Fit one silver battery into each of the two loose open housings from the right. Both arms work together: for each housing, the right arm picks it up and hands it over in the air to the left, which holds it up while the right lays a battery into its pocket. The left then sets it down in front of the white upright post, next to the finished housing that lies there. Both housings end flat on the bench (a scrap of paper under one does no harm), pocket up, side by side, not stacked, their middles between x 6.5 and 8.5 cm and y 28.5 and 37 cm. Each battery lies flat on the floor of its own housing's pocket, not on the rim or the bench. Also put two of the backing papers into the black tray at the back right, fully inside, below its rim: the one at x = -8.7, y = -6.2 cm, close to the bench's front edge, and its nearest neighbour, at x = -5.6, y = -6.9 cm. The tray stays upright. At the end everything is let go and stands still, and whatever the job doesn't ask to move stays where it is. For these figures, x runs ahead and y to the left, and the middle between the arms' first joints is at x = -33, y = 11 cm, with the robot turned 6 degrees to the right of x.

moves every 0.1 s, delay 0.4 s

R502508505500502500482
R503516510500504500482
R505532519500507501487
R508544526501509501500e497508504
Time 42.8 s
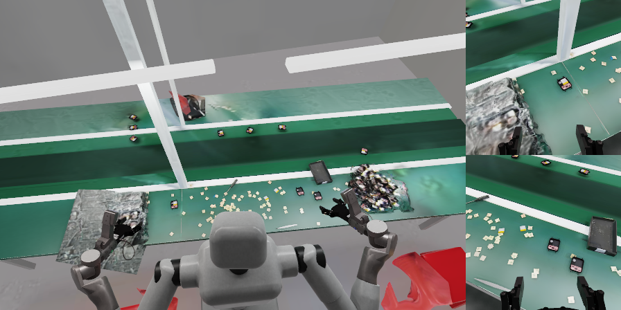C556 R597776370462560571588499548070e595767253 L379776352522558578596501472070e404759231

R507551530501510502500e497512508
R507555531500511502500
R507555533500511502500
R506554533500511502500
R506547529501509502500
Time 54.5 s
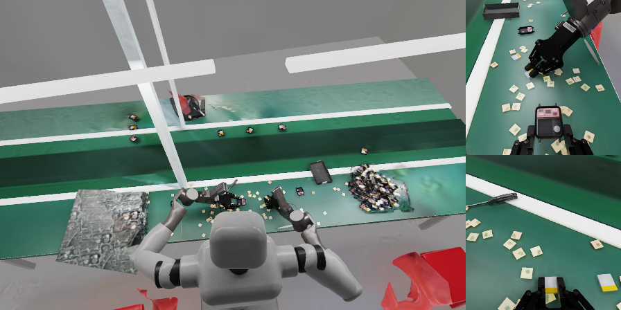C556 R534829403452553570582499557015e601783285 L497814389587548507508500400037e395784315

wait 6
R499492499
R498483499
R488474495500489499500
R478469492500478497500
R473468491500471495500
R469470490500469496500
R469472490500469495500
R470473491500469495500
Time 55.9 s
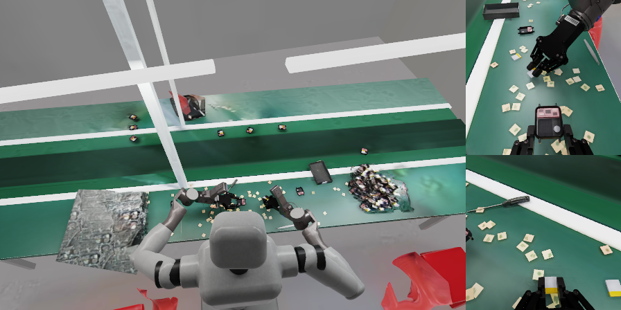C556 R529823400443557560573501569015e604780291 L497814389587548507508500400037e395784315

R470476495501472496500
R470482498501476497500
R468488499502479499500
R468493500502481500500
R473497500501485501500
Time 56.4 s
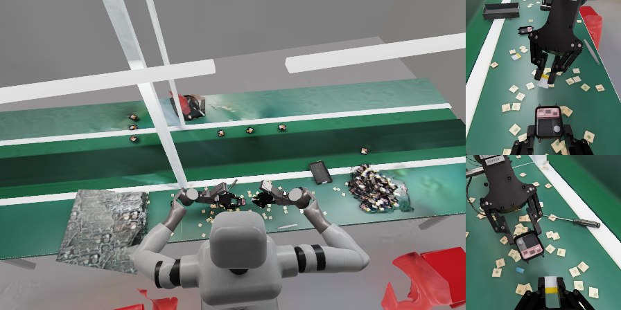C556 R513811392425563519526501597015e609774313 L497814389587548507508500400037e395784315

R478498501502488501500
R488499502502494500500
R495498502
R499498501
hold
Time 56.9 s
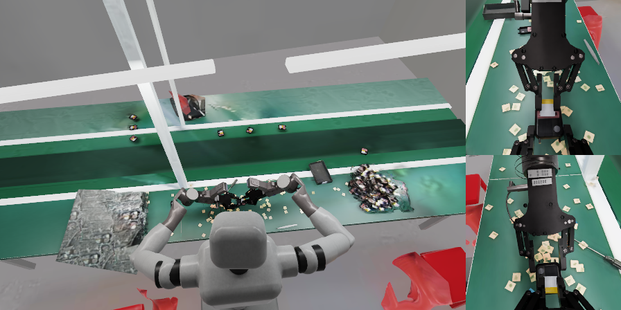C556 R500810390423564497497501600015e602775329 L497814389587548507508500400037e395784315

hold
R497501501
R494503500
R495505500
R497505500
R499505500e504494502
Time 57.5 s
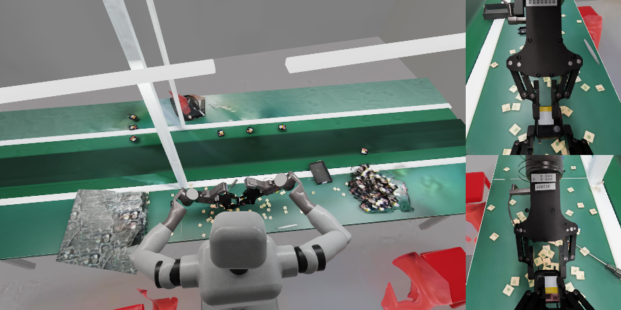C556 R498810391423564496494500600015e600776331 L497814389587548507508500400037e395784315

R499505499e505493502
R502503501
R502502501
R502501500499501500514
R501501500500501500507
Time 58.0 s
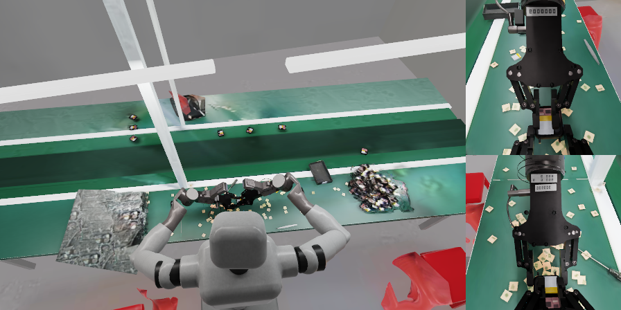C556 R496811391423564496494500600015e599776332 L497814389587548507508500400037e395784315

hold
R501501502 L502498498
R502501501 L502498499
R501501501 L501499499
L501499499
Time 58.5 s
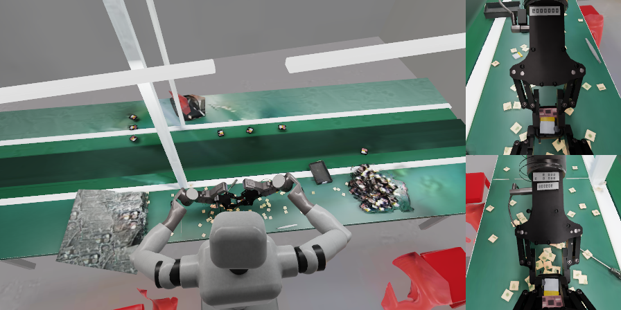C556 R496812390423564495494500600021e600775332 L497814390587548508509500400037e395784315

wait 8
R506497502
R512493502
R523490500500500500506 L493501500500496500490
R530488496499499501506 L483505501500491501490
R533500484499496502500 L468508498499483501490
R532514472500494503500 L458510496499477501490
R532524463498493503500e525480474 L447513492499472502490
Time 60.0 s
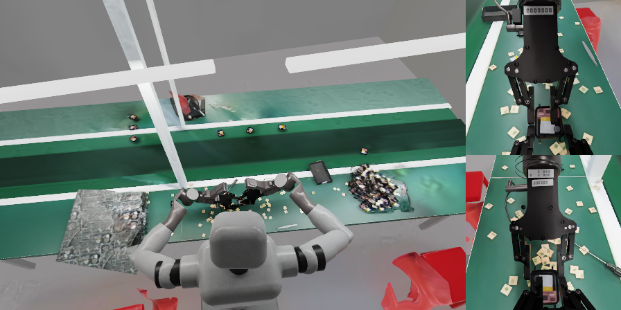C556 R499810391423564496494500600021e602773331 L498813389588547507508500400037e394784313

R532525462498493503500e523478476 L442513490498469502490
R532526464498493502500 L439514488498469501490e493486429
R530526464497493502500 L440514487498469501490e502487432
R526521470498494502500 L439514488498468501490
R521518475498496502500 L440513487498468501490
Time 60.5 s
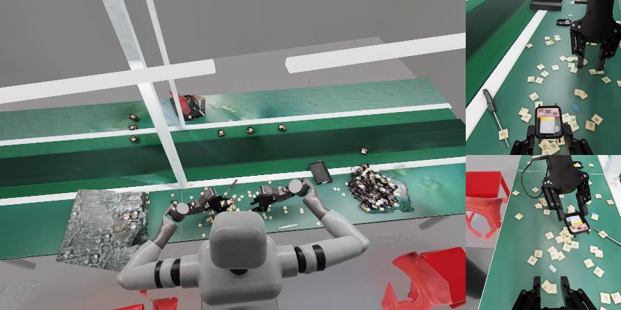C556 R514813380420559489485499599026e612766321 L480815389579547539544501410037e386782292

R515512482498497502500 L444513488498470501490
R511509486 L447513488498471500490
R505504493 L455510491499476500490
R502502497 L462509492499480500490
Re501494504 L473507495499486501490
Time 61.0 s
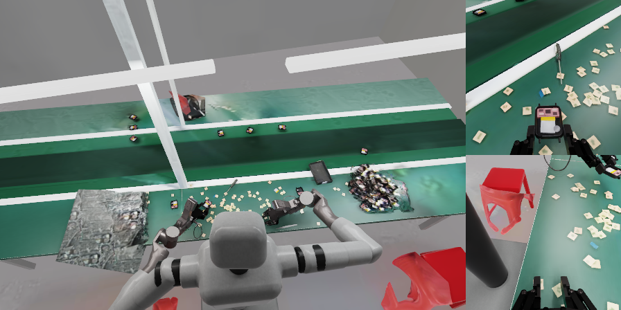C556 R527824365419555479474499597026e618759314 L448819386542548577588500452037e388776262

Re502493505 L481506496499491501490
L489504497499495501490e510503494
L494503498e507502496
L497502499
L497502499
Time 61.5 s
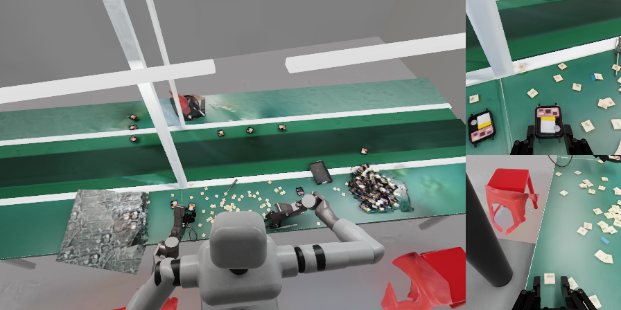C556 R528825363419555478474500597026e619758313 L432822383517548586598499481037e397776250

L497502499
L497503499
L498502500
L498502500
hold
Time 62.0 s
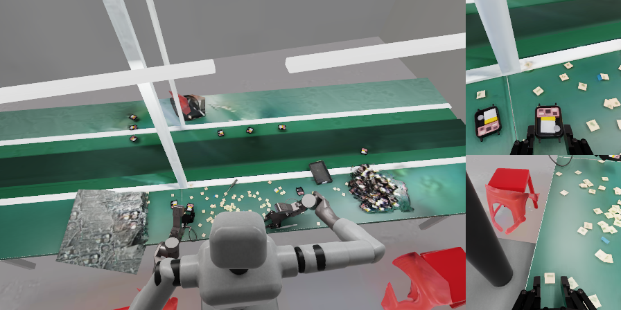C556 R528825363419555478474500597026e619757314 L431822383516548586598499483037e399777249

hold
hold
hold
R494503498 L500506500
R489507497 L500512500
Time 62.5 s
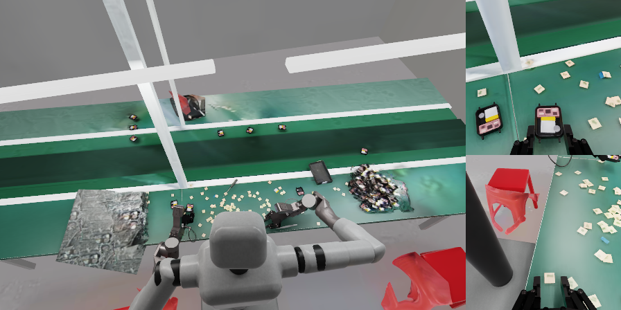C556 R528825363419555478474500597026e619757314 L430823383515549586599500483037e399777249

R488508496 L501514499
R490507496 L501512500
R495507498 L502509500
R498508499 L502507500
R499506499500499500483 L502504500500501499514
R499503499500499500483 L501501500500501499509
R500502498500500499489 L500501499500500500506
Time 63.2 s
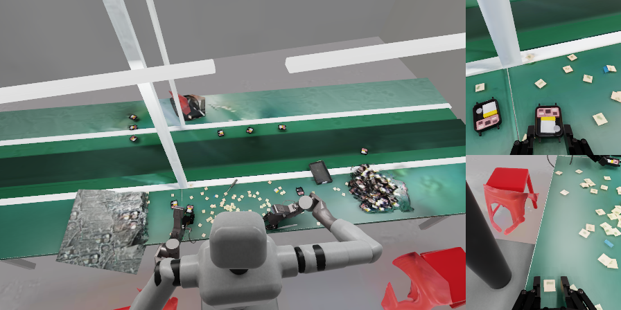C556 R524828362419555478474500597026e618759314 L430827383515549586599500483037e399777249

R500502498
R501502498
R501502498
R500502498499499500505
R500502498
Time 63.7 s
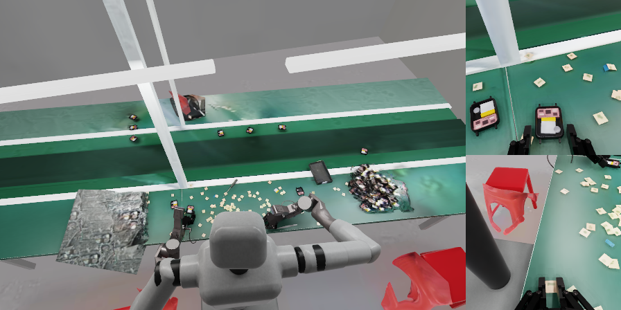C556 R524829363419555479474499597014e617761315 L430828383515548586598500482046e399778249

R501502500
R501501500
hold
hold
hold
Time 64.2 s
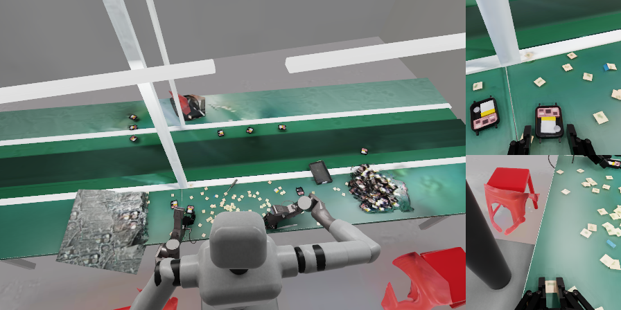C556 R524829362419554478473500596014e617760315 L430829383515548586598500483046e399778249

hold
R501491500 L500493500
R501479500 L500486500
R513472514501509500500 L501477498502502500500
R525472528501517499500 L501472495505505499500
R542485539499524497500 L501477494505506499500
R548493546499528498500 L500485493505505500500
R553498549499531497500 L500492496503503500500
R553499549499531497500 L499497498
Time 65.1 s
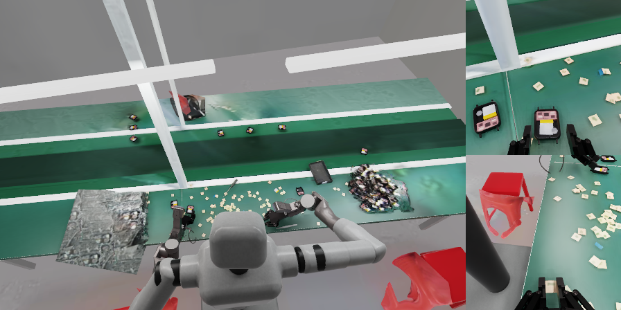C556 R527822366418554484482500598014e620754313 L431823382517547587598499481046e398776248

R554498549498530497500 L500497501
R553498549498530498500 L500498501
R553498549499531498500 L500498501
R552498548499531498500 L500498501
R551497548499530498500 L500498501
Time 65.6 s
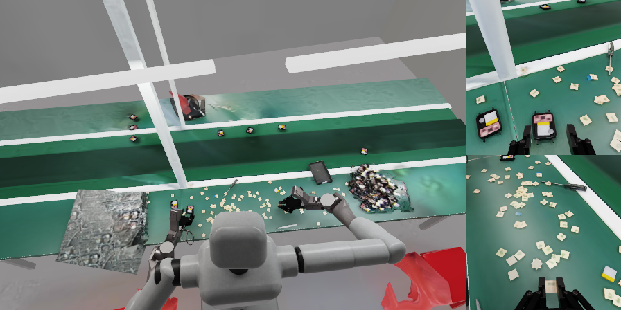C556 R551818390422557526533502594014e625736309 L431818380523543588597499475046e396770245

R551495549499530498500
R550493551500531498500
R548492552500531499500
R547492552500530500500
R547491553501530500500e489558507
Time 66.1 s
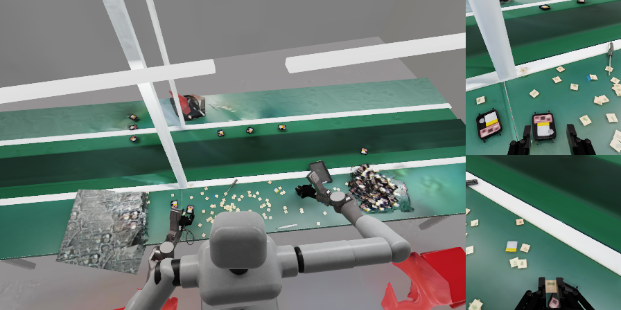C556 R579818414450561561578503562014e625731309 L431818380523542588597499475046e396770245

R538494546502526500500e484560510
R530500536501522502500
R517511525501512502500
R509514521502504502500
R506521512
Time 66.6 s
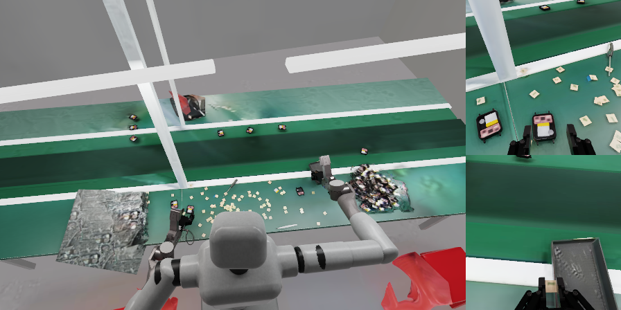C556 R608816439495564577600498508014e622748312 L431818380523542588597500475046e396770245

R505518510
R502509506501500500514
R499502503501500500510
R498498502501500501507
R499498502
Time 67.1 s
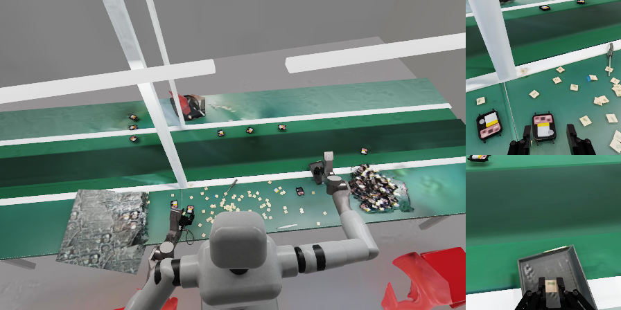C556 R614824447502564577600499498014e616761317 L431818380523542588597500475046e396770245

R499498502
R499497502
R499498501
hold
hold
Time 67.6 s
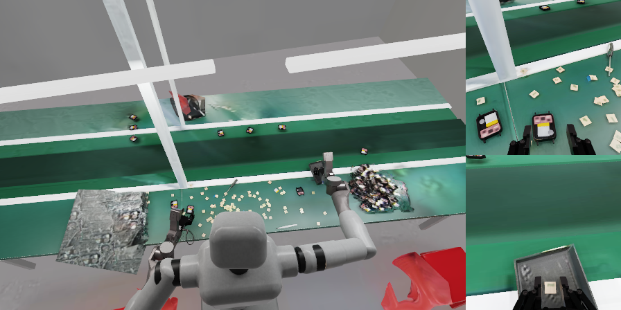C556 R615826448502564577600499498024e615763319 L431818380523542588597500475046e396770245

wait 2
R500488500
R500477500
R492475486501498499528
R482479472501495499528
R470497453501492499519
R465510443501491499500
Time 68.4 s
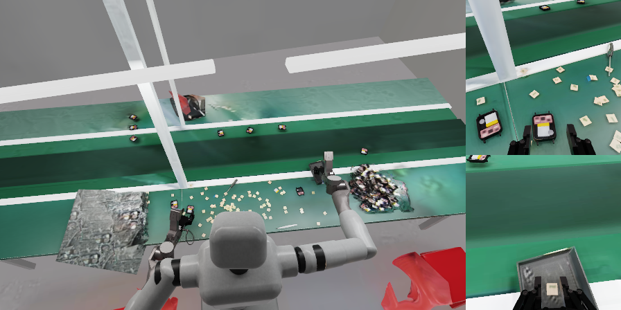C556 R614821448501563577600501498024e617759316 L431818380523542588597500475046e396770245

R460522434499490498500e514428493
R461522433499490498500e502416520
R467518438499490498500
R462518441499490499500e492454525
R471520451497492499500e493474518
